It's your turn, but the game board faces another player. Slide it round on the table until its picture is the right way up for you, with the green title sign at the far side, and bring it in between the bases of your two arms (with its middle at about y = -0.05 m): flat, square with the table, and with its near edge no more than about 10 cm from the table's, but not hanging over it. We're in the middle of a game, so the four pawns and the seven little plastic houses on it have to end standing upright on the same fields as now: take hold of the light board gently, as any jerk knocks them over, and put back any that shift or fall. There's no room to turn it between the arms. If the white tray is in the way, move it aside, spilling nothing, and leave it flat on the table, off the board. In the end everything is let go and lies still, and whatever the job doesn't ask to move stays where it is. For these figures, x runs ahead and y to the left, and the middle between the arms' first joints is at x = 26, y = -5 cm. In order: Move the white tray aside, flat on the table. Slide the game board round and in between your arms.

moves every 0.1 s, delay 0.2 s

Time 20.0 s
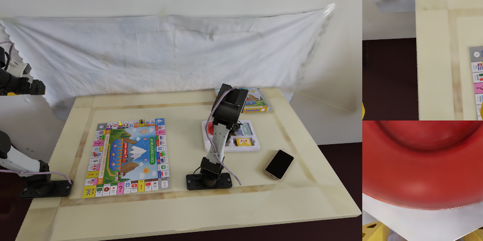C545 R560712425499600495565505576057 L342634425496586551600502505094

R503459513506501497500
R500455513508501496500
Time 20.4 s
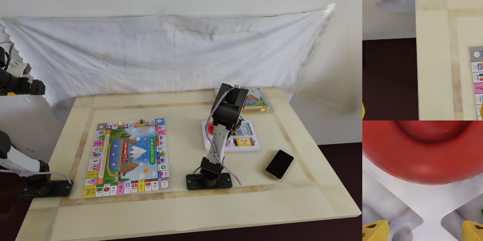C545 R560705425497600492565507575057 L342634425496586551600502505094

R463477509506511497495
R459484508504514498495
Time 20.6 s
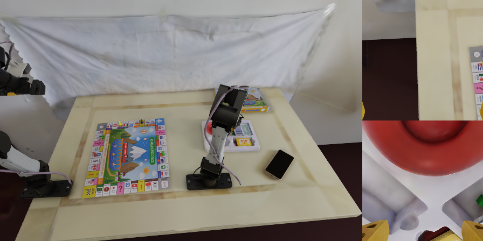C545 R558700425499600495566505575057 L342634425496586551600502505094

R461490504503516499500
R460493503502517499495
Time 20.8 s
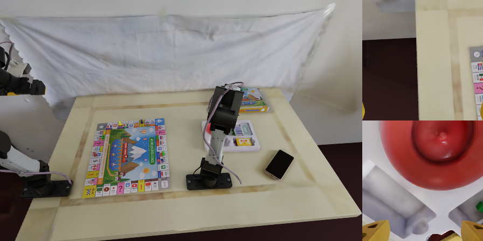C545 R551698427500600497568502573055 L342634425496586551600502505094

R459492503502517499495
R456492504503517499500
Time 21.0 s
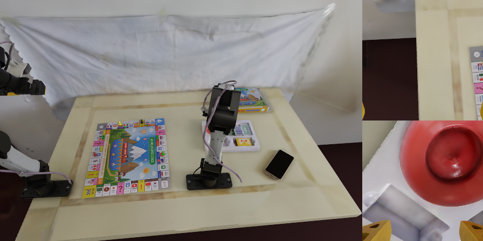C545 R544697428500600497572502569052 L342634425496586551600502505094

R456492501503518500500
R457492499503518500500
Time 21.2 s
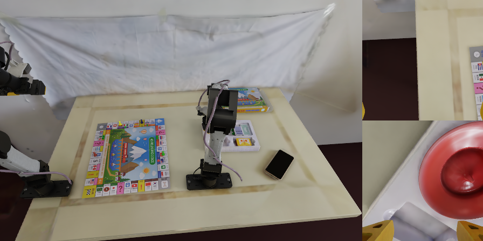C545 R537697429501600497576501565049 L342634425496586551600502505094

R457491498503518500500
R468491498503515500500
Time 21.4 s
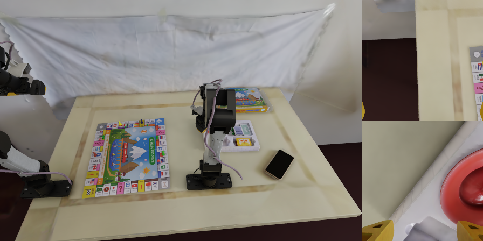C545 R530698429501600497579501561049 L342634425496586551600502505094

R468491496503515500495
R465491493503515500495
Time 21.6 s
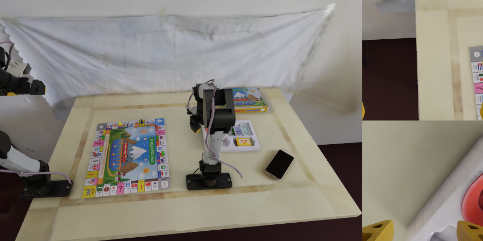C545 R523697428501600497583501556049 L342634425496586551600502505094

R458491491503515500495
R470491493503513501500
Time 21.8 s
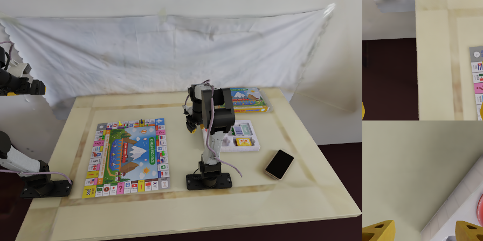C545 R518697427502600497586500551046 L342634425496586551600502505094

R471491491503515501494
R467491488503515501495
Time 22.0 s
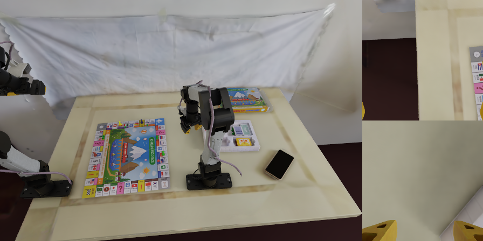C545 R511697426502600497588500548043 L342634425496586551600502505094

R461491484503515501500
R460491484503517501500
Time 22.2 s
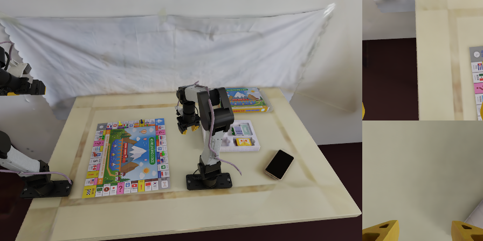C545 R507697424502600497590499543040 L342634425496586551600502505094

R461491486503518501500
R463490489503518501500
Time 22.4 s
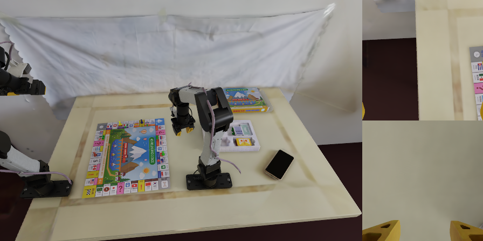C545 R500697421503600497592499539038 L342634425496586551600502505094

R474490496503514502500
R475490501503513502495
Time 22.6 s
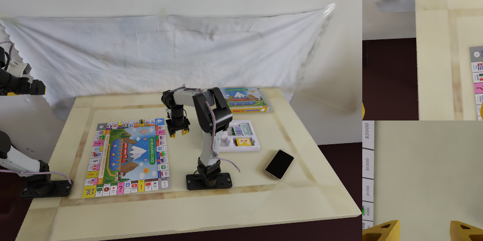C545 R494697417503600498594498533038 L342634425496586551600502505094

R475491504502511502495
R473491503502509502495
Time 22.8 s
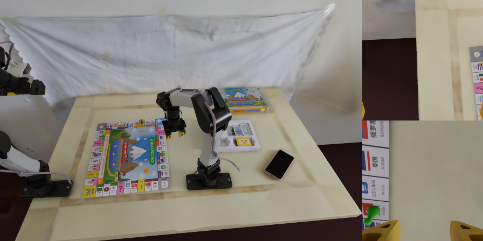C545 R490697416503600498596498527037 L342634425496586551600502505094

R477491503502508502500
R480491503502507503500
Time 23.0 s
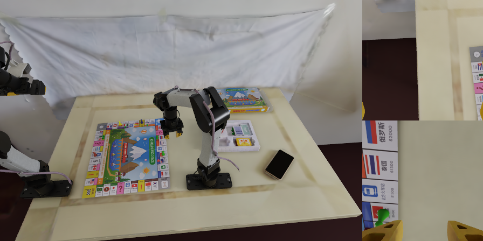C545 R487697416503600498597498523034 L342634425496586551600502505094

R481491503502506503500
R485491504502504503500
